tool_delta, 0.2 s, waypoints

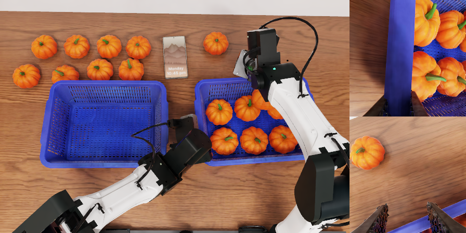R 223 746 439, 8 78 62, 95 12 -28, 36. L 85 804 223, 46 72 53, 82 -57 6, 17. Camera 896, 1 94 35, 100 -1 0

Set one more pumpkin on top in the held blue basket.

R537445539497507483501 L498499500501499500483
